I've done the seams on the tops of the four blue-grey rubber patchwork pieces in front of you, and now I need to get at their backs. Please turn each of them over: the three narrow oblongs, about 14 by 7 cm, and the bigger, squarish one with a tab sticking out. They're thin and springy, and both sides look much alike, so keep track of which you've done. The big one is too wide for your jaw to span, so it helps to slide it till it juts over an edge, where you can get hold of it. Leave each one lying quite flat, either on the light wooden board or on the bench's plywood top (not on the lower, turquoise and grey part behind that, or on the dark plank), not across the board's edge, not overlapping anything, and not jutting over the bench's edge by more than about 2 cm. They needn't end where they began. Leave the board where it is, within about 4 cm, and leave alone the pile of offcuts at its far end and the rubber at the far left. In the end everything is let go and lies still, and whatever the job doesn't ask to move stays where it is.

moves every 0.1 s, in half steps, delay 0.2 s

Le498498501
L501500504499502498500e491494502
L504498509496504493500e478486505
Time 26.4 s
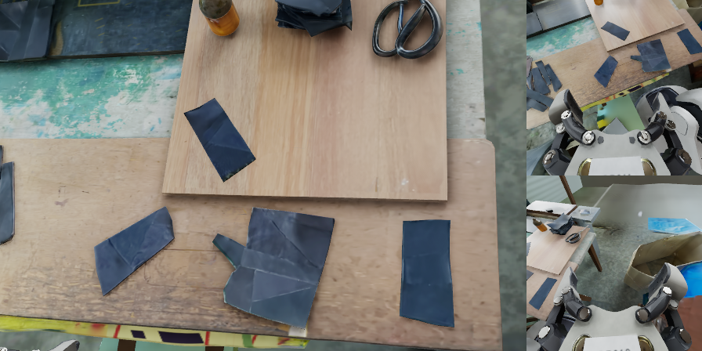C565 R597651321482528594598501519126e600699220 L395673283535558574590500457126e402675176

L506498516493504488500e467476509
L507500520491504487500e460470511
L508500525487506485500e453462515
L509502529484506482500e445454522
L509504533480506481500e440446529
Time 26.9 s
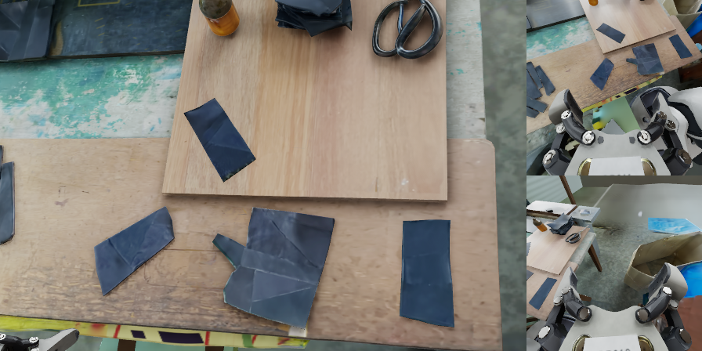C565 R597651321482528594598501519126e600699220 L397671288545558568588486454126e393668180

L508508535476504480500e438438534
L509510541472502479500e438432543
L508516545468498480500e440426553
L507522549465496483500e446422563
L506528553463494485500e452418573
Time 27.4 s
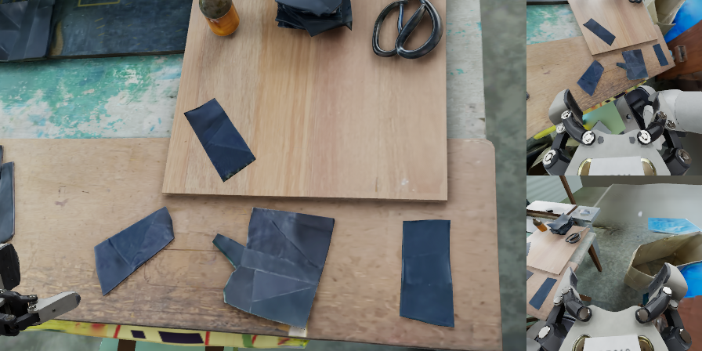C565 R597651321482528594598501519126e600699220 L400672297557561555582462458126e381654189

L504534559460490486500e459416585
L502540560457486490500e467416593
L501548562456482496500e480418602
L499554565456480502500e492422609
L497558565457478506500e505426616
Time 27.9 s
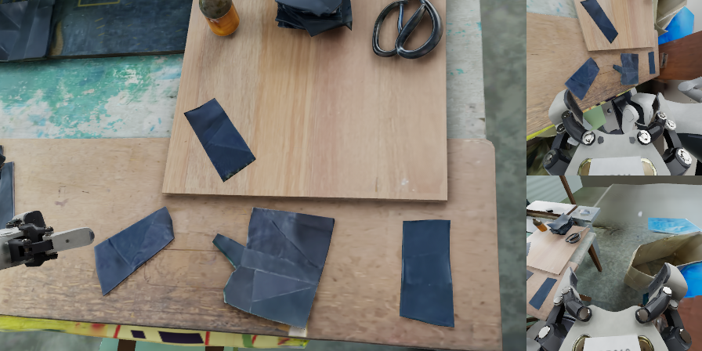C565 R597651321482528594598501519126e600699220 L402679312560570538579442483126e372634210

L494562567460476511500e517434619
L496564567464476514500e531442621
L492562566466476521500e543448621
L494560567470476524500e554460618
L499558565473476526500e565470614
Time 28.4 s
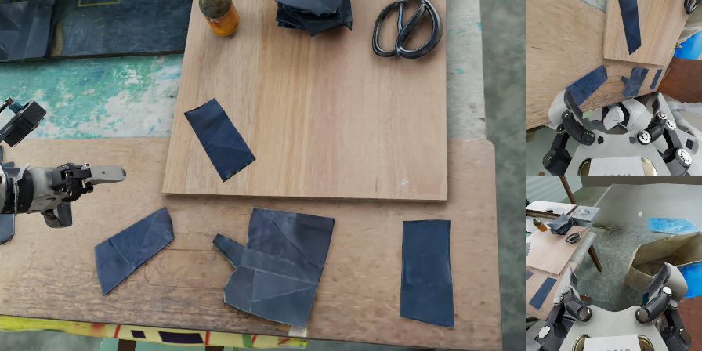C565 R597651321482528594598501519126e600699220 L402693329547585524584449520126e377619239

L503554564479478528500e573480608
L509548566483480529500e581488600
L514542563487482530500e585498590
L522536563491486531500e588504581
L529530558495488530500e588510571
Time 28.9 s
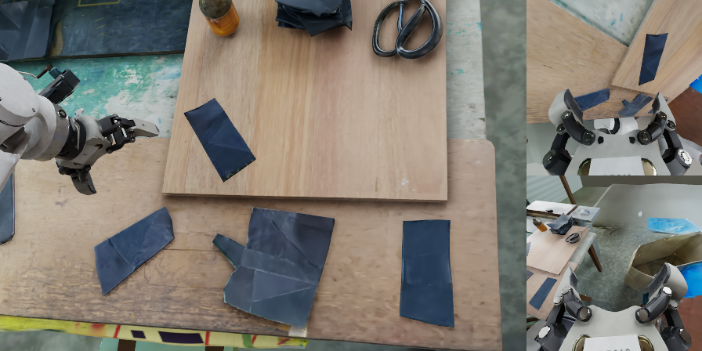C565 R597651321482528594598501519126e600699220 L405706348520597514586476545126e396613266

L538524556498490526500e586512560
L541520551501494523500e582516551
L544516548501496521500e578518542
L546512540502496519500e572520534
L547510534504496515500e564518526
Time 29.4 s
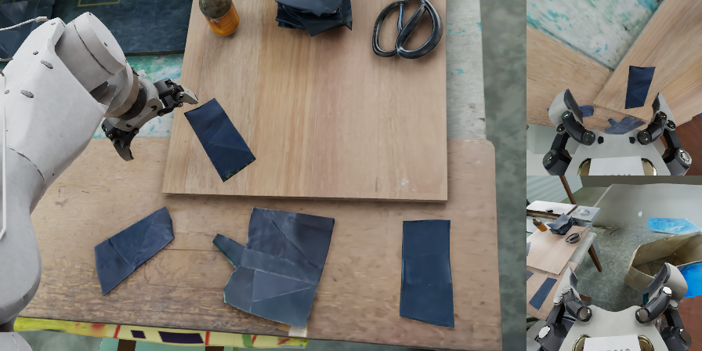C565 R597651321482528594598501519126e600699220 L416710361499599514585494552126e416616279

L542508529503498513500e553516519
L534506521502500511500e544516515
L527504515502500507500e531510509
L514502510e517504504
L503502505e508504502
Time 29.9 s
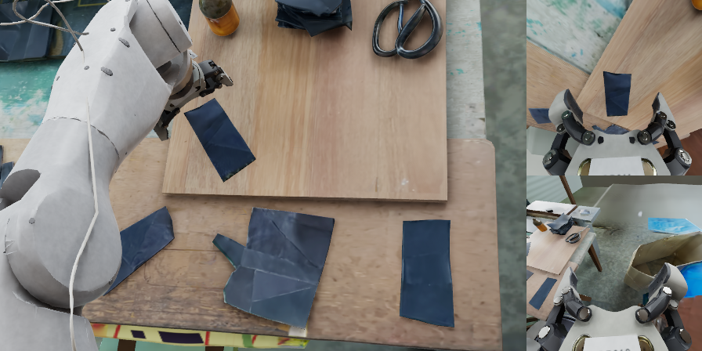C565 R597651321482528594598501519126e600699220 L426712367491598516585499553126e427619284

hold
hold
hold
hold
L500508498500500500460
L500514500501500502460
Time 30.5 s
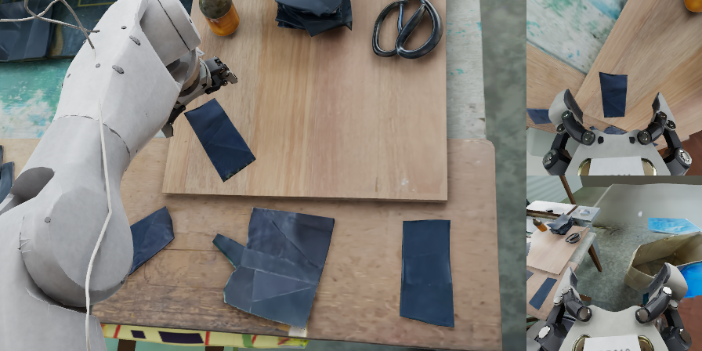C565 R597651321482528594598501519126e600699220 L426712367490598516584500554121e429620284

L500516500501500502460
L502514499500500500473
L502512499500500500485
L502512500500500500494
L502510500
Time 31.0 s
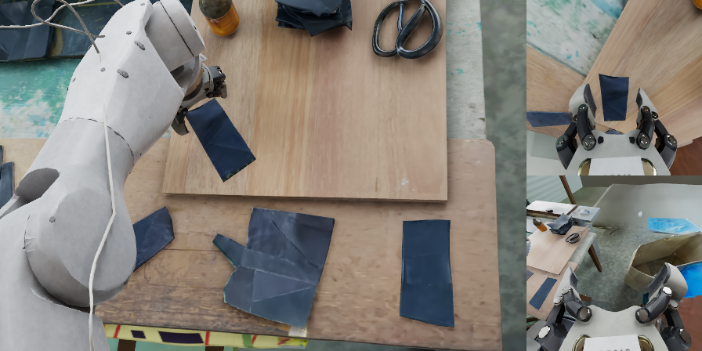C565 R597651321482528594598501519126e600699220 L425715367489598517584500554070e429622285

L502510500
L501508502
L501508502e514500503
L502506500e514496501
L494504501
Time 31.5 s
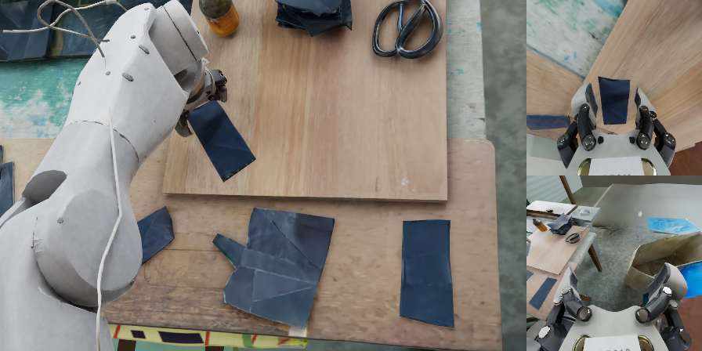C565 R597651321482528594598501519126e600699220 L426718367490598517584499554069e430623285

L495504503
L500506502
L500508500502502500500
L500508500
L500510498
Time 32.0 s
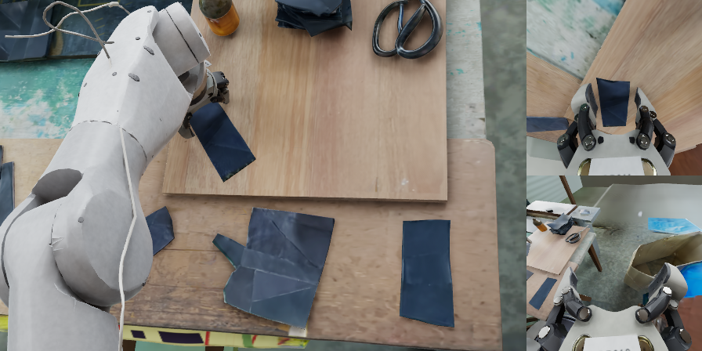C565 R597651321482528594598501519126e600699220 L426719368489598518585500553069e431624285

L499512498
L499512496
L501512494
L501512494e508502502
L501512494
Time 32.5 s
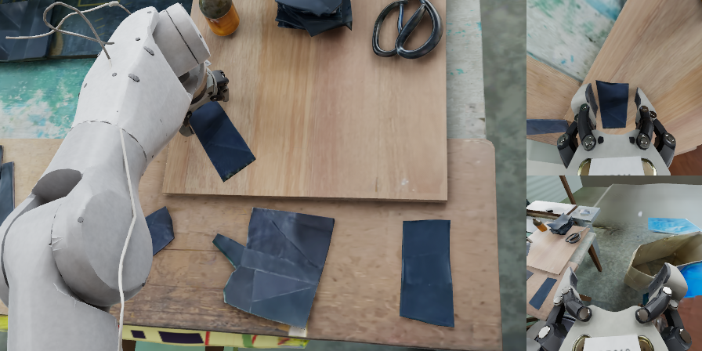C565 R597651321482528594598501519126e600699220 L425718368489598519585499553070e431624285

L500512492
L500512492
L500512492
L500512492
L500512492
L500512492
L500512492
L500512492
L500512492
L500506490498500500495
L500500490498500500495
L502500492498500500495
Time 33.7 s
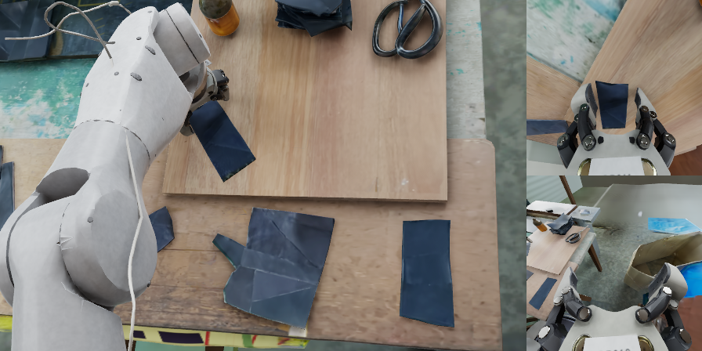C565 R597651321482528594598501519126e600699220 L425718368489597519585500553069e432624285

L501502494498500500495
L501504496498500500495
L500506498500500500495
L500508498500500500495
L501510496498500500495
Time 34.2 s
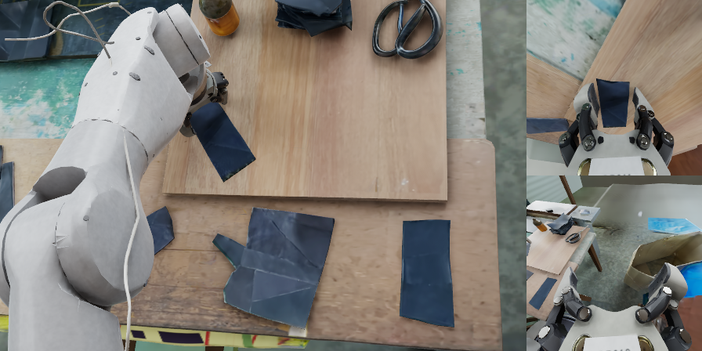C565 R597651321482528594598501519126e600699220 L425718368489598519585500553061e432623285

L503510497498500500495
L503510495500500500495
L503510495498500500495
L504510493498500500495
L504510493498500500495
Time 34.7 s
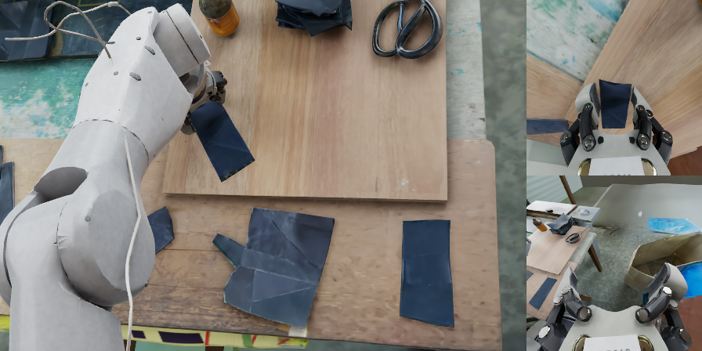C565 R597651321482528594598501519126e600699220 L425718368488597519584500554055e432623285

L506510493498502500495
L506510493499502498495
L506510493499502498508
L506510493
L506510493
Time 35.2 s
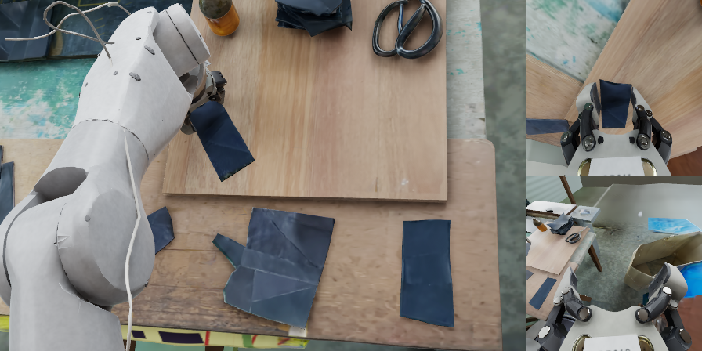C565 R597651321482528594598501519126e600699220 L425718368488597519585500553055e432623285

L504510493
L504510493
L506510493
L506508493496500499490
L504506493
L504494493500500500490
L504482493501500502490
L503470495503500503490
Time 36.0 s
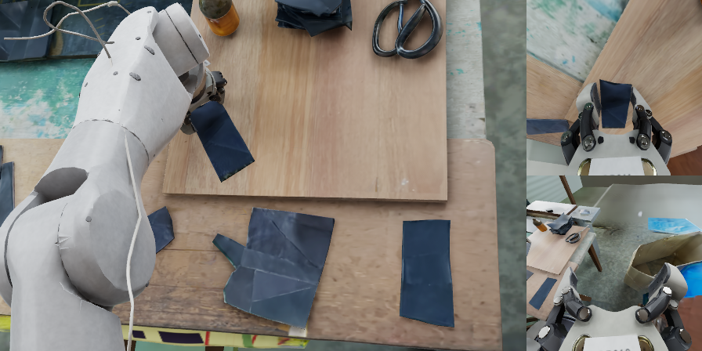C565 R597651321482528594598501519126e600699220 L425718368488597519585500553054e432622285

L499466504505500503490
L497466503510500502491
L499466506513502505493
L500500500500500500500
L500500500500500500500
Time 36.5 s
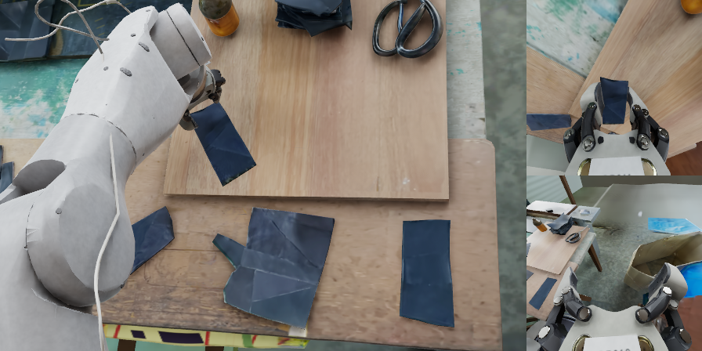C565 R597651321482528594598501519126e600699220 L425712367485596525585500552038e431615284

L493500502
L497488503
L497494503
L498496501
L498496501
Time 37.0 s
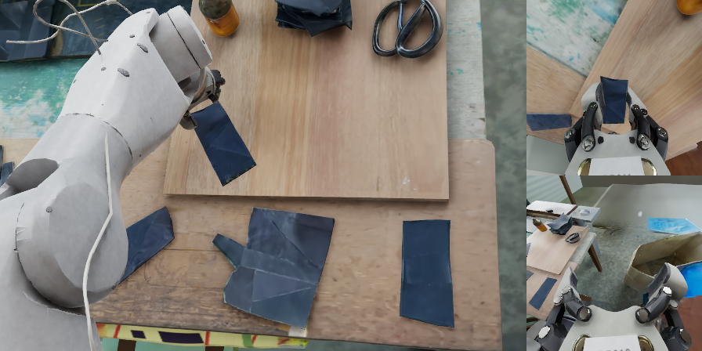C565 R597651321482528594598501519126e600699220 L426712367485596524585500552038e430613283

L502494492498504500536
L509494481495508497536
L514496475491508496525
L513496472490508498506
L511496478492508498500
L511496478493508496500
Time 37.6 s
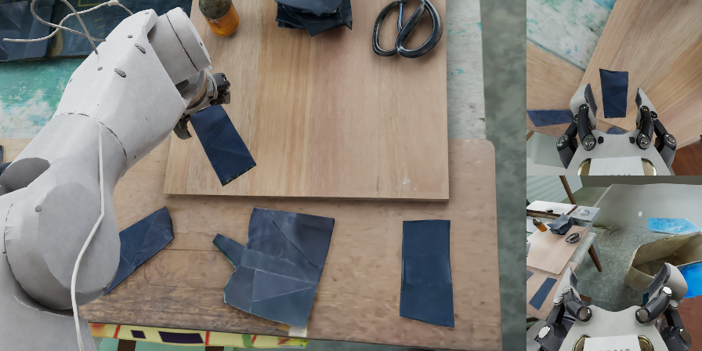C565 R597651321482528594598501519126e600699220 L428712363489597520588500548072e429610283

L510498476493510496500
L510498474493510496500
L512498474490510498500
L511498478492508498500e511488498
L511500480494508499500
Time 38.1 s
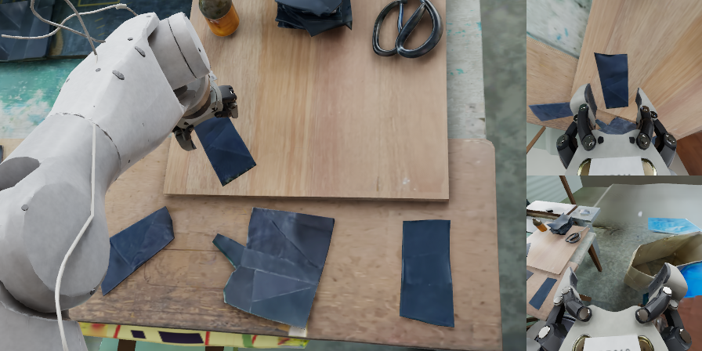C565 R597651321482528594598501519126e600699220 L432711356494599513592500540072e429607282

L510500478492508498500
L510500478492508498500
L511500482494508499500
L511500482494506499500
L508500483495506497500
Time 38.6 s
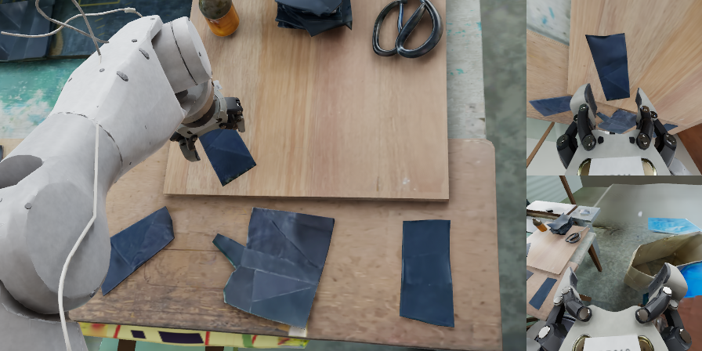C565 R597651321482528594598501519126e600699220 L435712351497600508594500534072e430606281

L505500489497506497500
L504500491496504499500
L505500489
L505500489496504499500
L505500489496504499500
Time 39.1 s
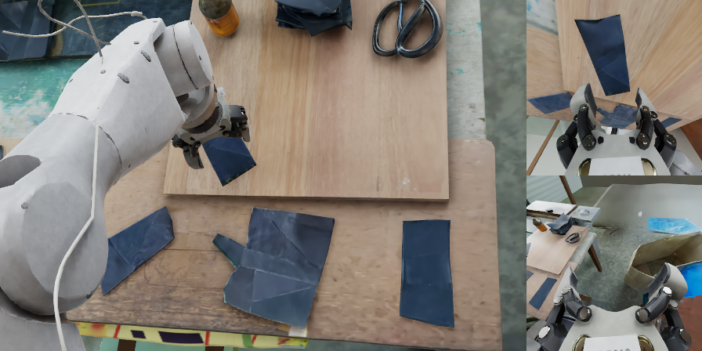C565 R597651321482528594598501519126e600699220 L437712348499600504595500530072e430605281

L504502493498504500500
L504502493
L504500493498504500500
L503500495
L503500495498504500500
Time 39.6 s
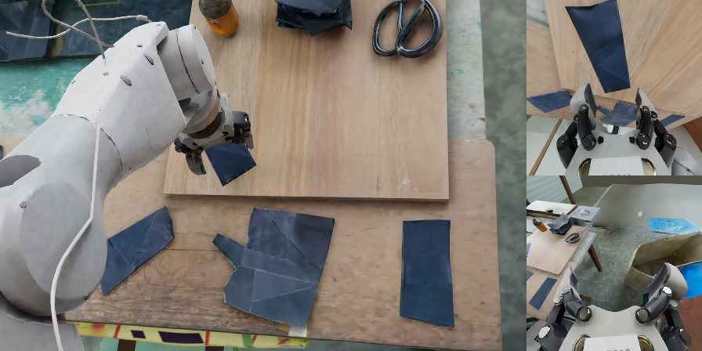C565 R597651321482528594598501519126e600699220 L438712346500600502596499528072e430604281

L504500493496504499500
L506500493
L505500495498502500500e512496501
L504500493498504500500e512496501
L500500492
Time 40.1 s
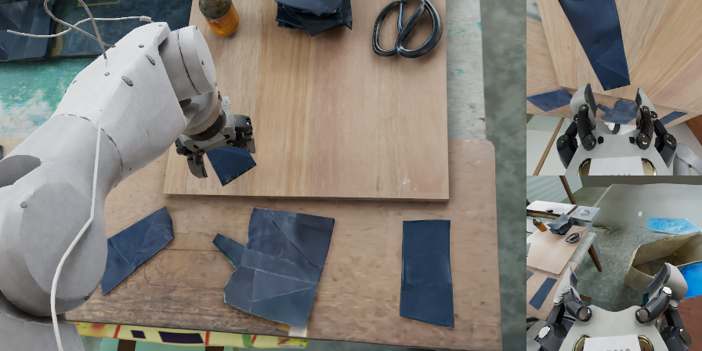C565 R597651321482528594598501519126e600699220 L439713344502600499597499526072e431604281

L502500492498502500500
L503500497
L500500500500530500500
L500500500500556498500
L500500500500582498500
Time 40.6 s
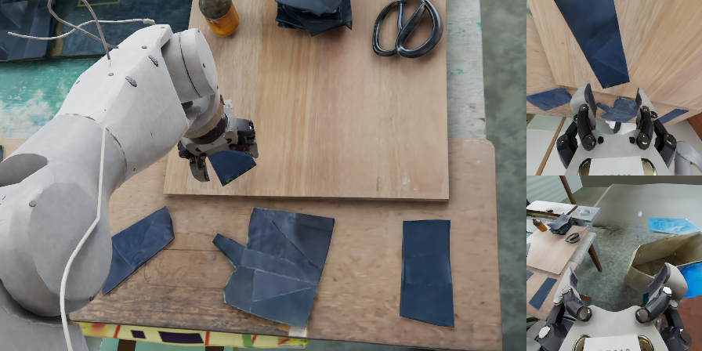C565 R597651321482528594598501519126e600699220 L440713343502600498599498510072e432603281

L498500500502602499500
L500500500502608499500
L500500498500606498500
L500500500501606496500
L498498501501606496500
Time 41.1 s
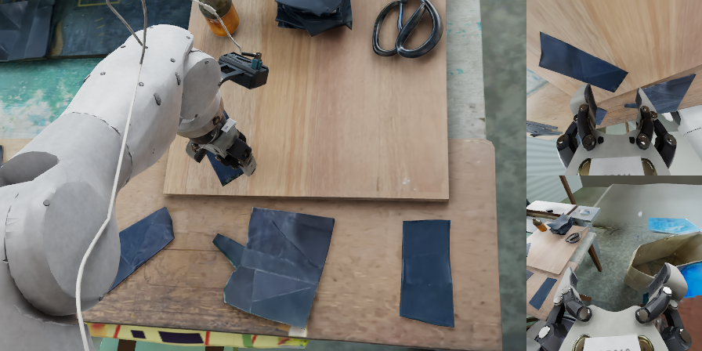C565 R597651321482528594598501519126e600699220 L440713343502600498574497432072e433603281

L498498500501606496500
L502500499501606496500
L507500498499616494500
L509500496499628494500e453514497
L508498494499644494500e478506499
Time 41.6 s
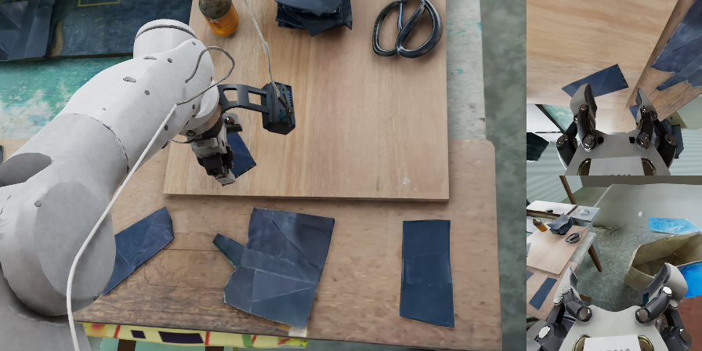C565 R597651321482528594598501519126e600699220 L439713343502600498493498400072e431604281

L504498491499660496500e498498500
L501498480494656499500
L495500468489648502500
L489500462486606505500
L485500470488552507500
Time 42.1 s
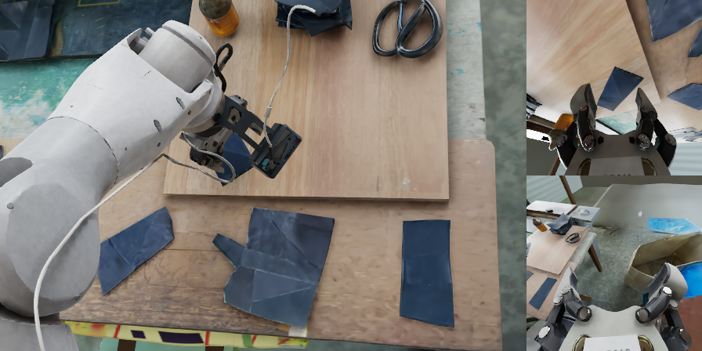C565 R597651321482528594598501519126e600699220 L441713345505600500419504441072e429605281

L492498492497510503500
hold
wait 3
L498504500
L496508499
L496510499
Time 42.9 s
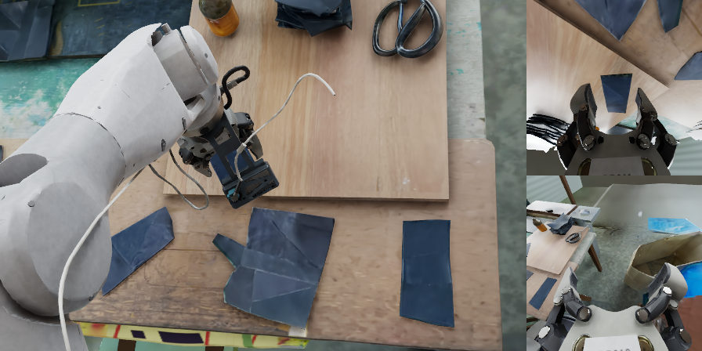C565 R597651321482528594598501519126e600699220 L440713342502600496412500452072e431604281

L496510499
L496510501
L496510501
L496508501
L498508501
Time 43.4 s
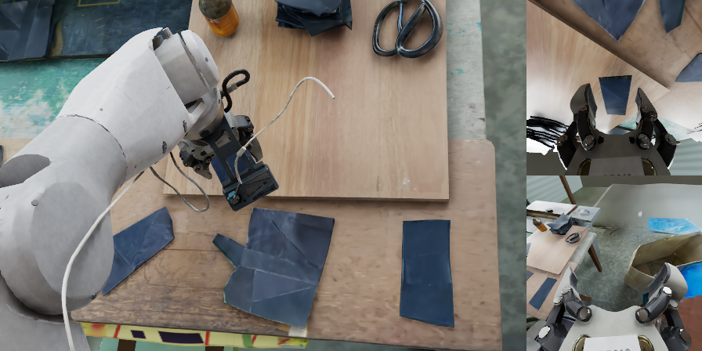C565 R597651321482528594598501519126e600699220 L439715342502600496412500452072e431605281

L498508501
L498508501
L500508502
L500510502
L500510500
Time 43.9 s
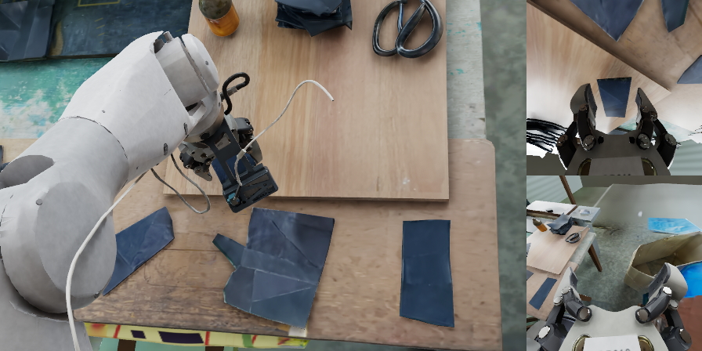C565 R597651321482528594598501519126e600699220 L438717342502600496412500452072e432606282

L500508500e514502503
L502504500e514500501
hold
hold
hold
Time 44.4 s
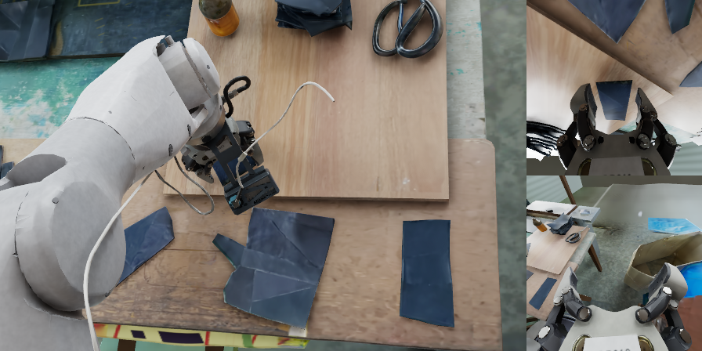C565 R597651321482528594598501519126e600699220 L438718342502600496412500452072e433607282

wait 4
L500500500500500500495
L500500500500500500495
L500500500500500500495
L500500500500500500495
L500500500500500500495
L500500500500500500495
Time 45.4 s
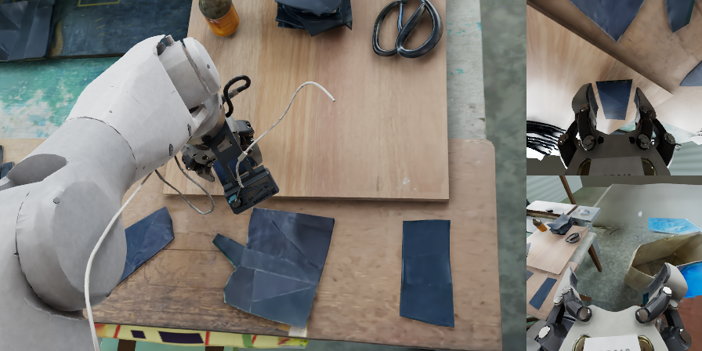C565 R597651321482528594598501519126e600699220 L438718342502600496412500452066e433607282

L500500500500500500495
L500500500500500500495
L500500500500500500495
L500500500500500500495
L500500500500500500495
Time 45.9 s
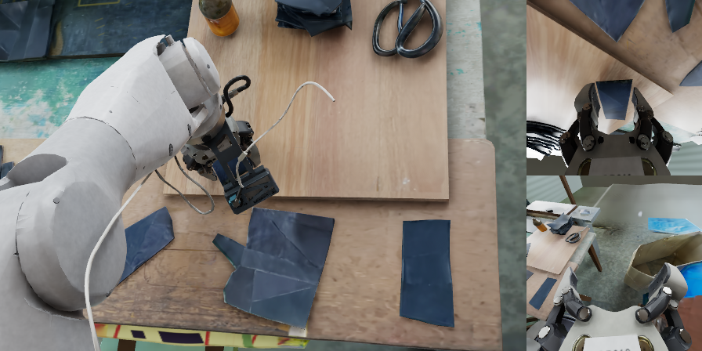C565 R597651321482528594598501519126e600699220 L439718342502600496412500452058e433607282

L500500500500500500495
L500500500500500500495
L500500500500500500495
L500500500500500500495
L500502500500500500508
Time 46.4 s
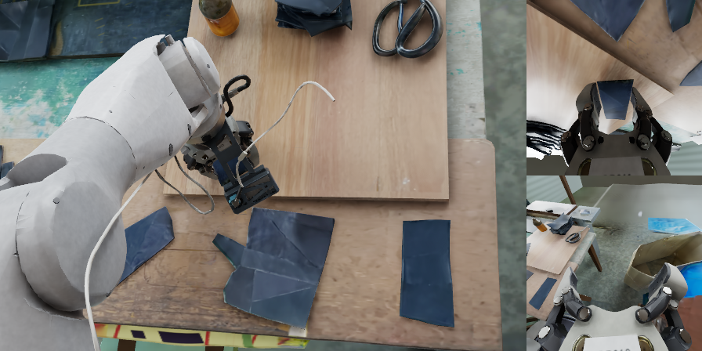C565 R597651321482528594598501519126e600699220 L439718342502600496412500452055e433607282

L500504500
L500506500
L500508500
L500508500
L500506500
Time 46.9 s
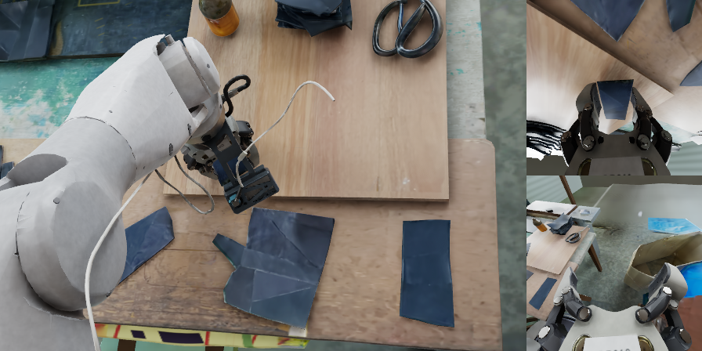C565 R597651321482528594598501519126e600699220 L439718343502600496412500452055e433607282

L500506500
L500506500
L500506500
L500506500
L500506498
L500506498
L500506500
L500506500
L500506498
L500506498
L500506500
L500504500500500500490
L500502498
L500490498498500500490
L500478498496500499490
L500470502496500499490
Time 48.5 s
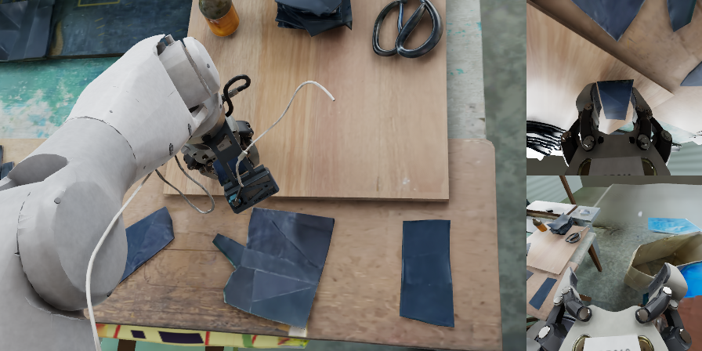C565 R597651321482528594598501519126e600699220 L439717342503600495412500452055e433607282

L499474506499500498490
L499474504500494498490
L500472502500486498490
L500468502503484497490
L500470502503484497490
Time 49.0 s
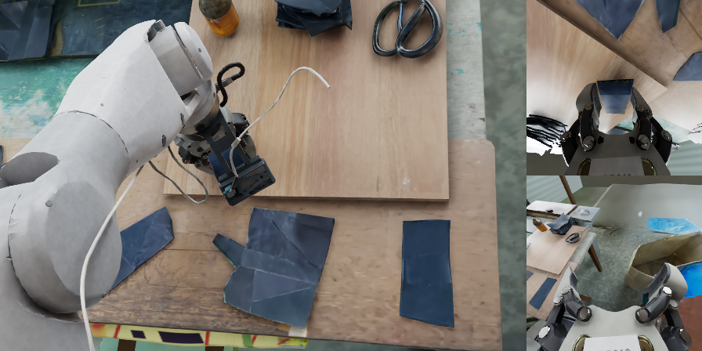C565 R597651321482528594598501519126e600699220 L439711342504600494414500448055e433604281

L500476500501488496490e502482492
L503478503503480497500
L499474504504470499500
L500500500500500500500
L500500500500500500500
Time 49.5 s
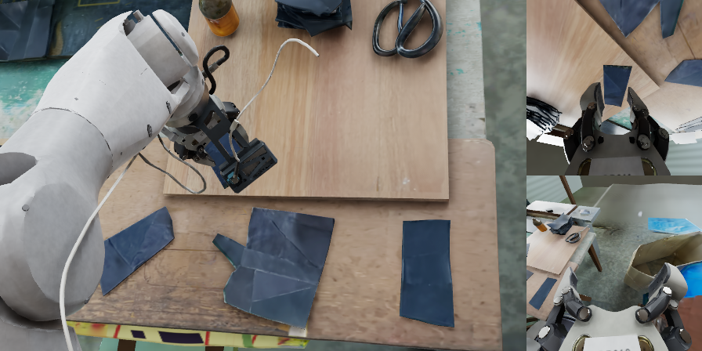C565 R597651321482528594598501519126e600699220 L439705343507600498425504434042e432600279

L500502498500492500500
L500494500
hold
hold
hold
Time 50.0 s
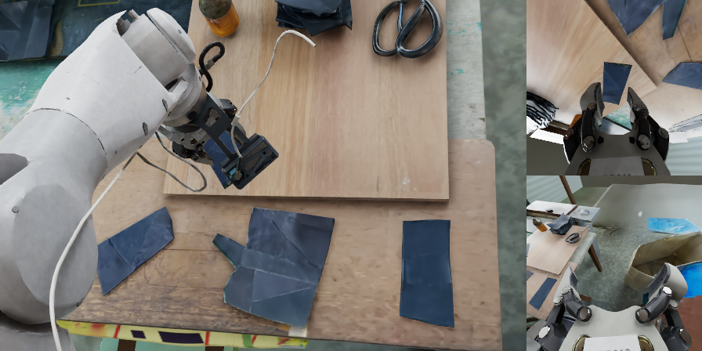C565 R597651321482528594598501519126e600699220 L439705343507600498425504434042e430598278

hold
L505502489503502495504
L507502479509504490500
L509502469509506488500
L510502467509506488500
L508500477506504493500
L508502477506502493500
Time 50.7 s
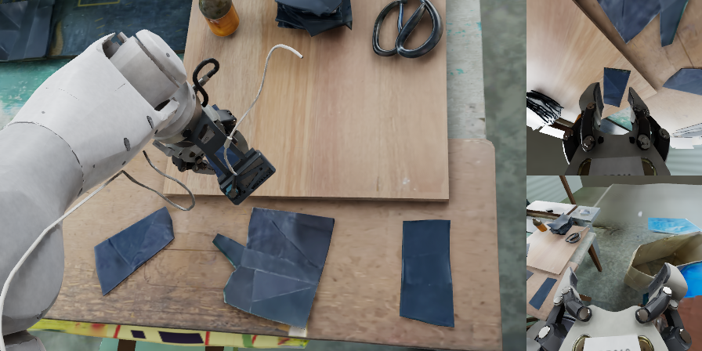C565 R597651321482528594598501519126e600699220 L440706339514599505424514437045e426594275

L510504478509504490500
L509506469509506488500
L508506469509506490500
L504504476506502493500
L503506478506502493500
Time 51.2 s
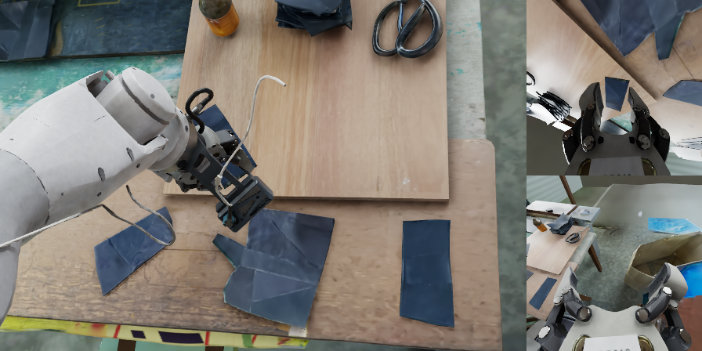C565 R597651321482528594598501519126e600699220 L442706333523597511423525442045e419591270

L505508479508504492500
L504510474506504491500
L504508476506504493500
L503508480506504493500
L502508482505502495500
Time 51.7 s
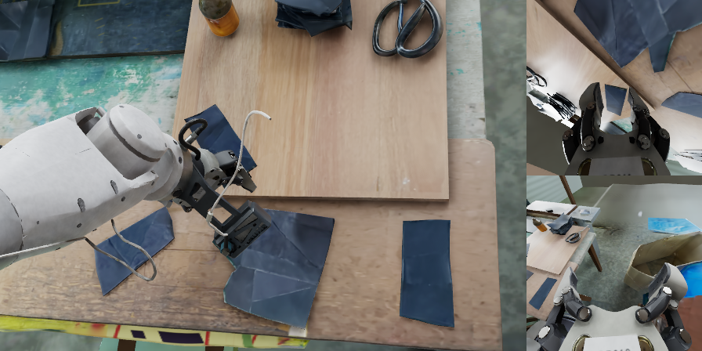C565 R597651321482528594598501519126e600699220 L444708328529594517423534446045e414589267

L499506487e499496498
L501504488503502497500
L500506490503502497500
L501508488503502497500
L500506490503502497500
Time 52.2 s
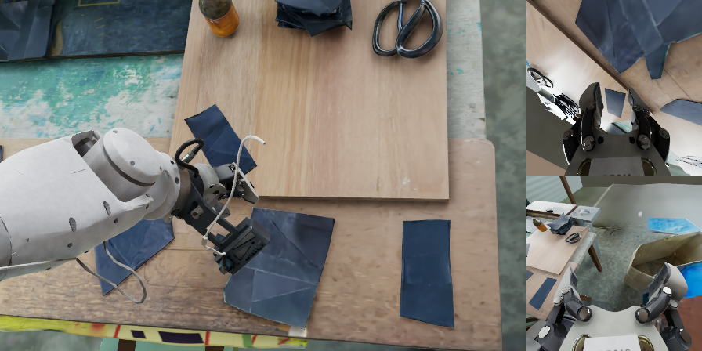C565 R597651321482528594598501519126e600699220 L445709325534592520423539449045e412589265

L500506490503502497500
L500506492
L500506490501502496500
L500506492
L500506492502500499500
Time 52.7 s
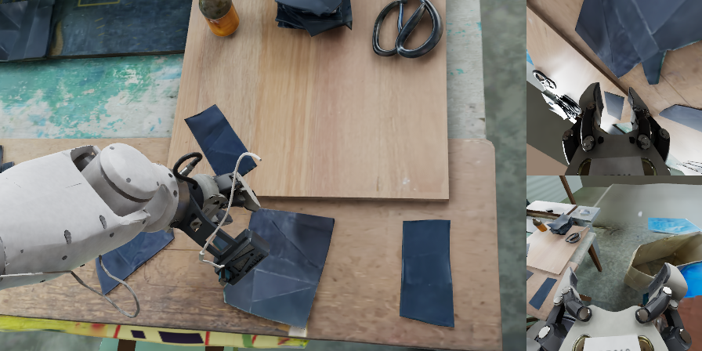C565 R597651321482528594598501519126e600699220 L445710323537590521424543451045e410589265

L502506490503500497500
L500506490
L498506491502502499500
L500506492
L500506490501502496500
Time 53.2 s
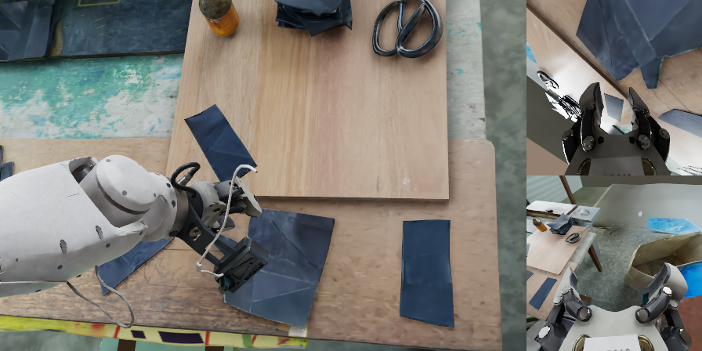C565 R597651321482528594598501519126e600699220 L446712322539589523424545453045e408590264

L500504492
L498506491500500498500
L499504496
L499502498
hold
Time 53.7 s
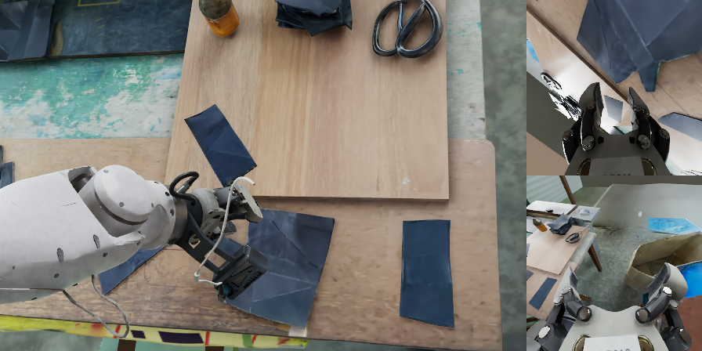C565 R597651321482528594598501519126e600699220 L446712320541588524425547454045e407591264

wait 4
L500512500
L498520500
L498524500
L500522502
L502516500
L501510502
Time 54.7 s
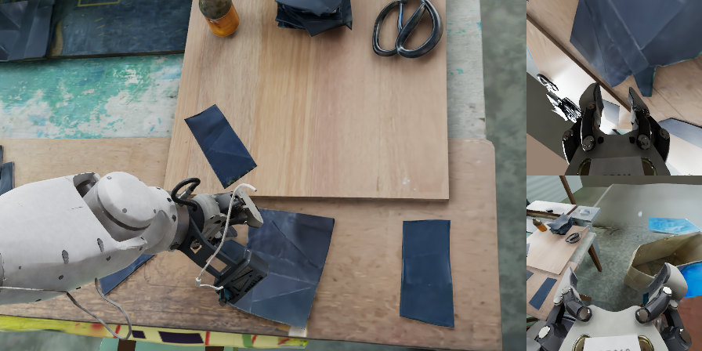C565 R597651321482528594598501519126e600699220 L445717320541588523425547453045e407593266

L501506502
L500506500
L501504496
L499504494
L498504481
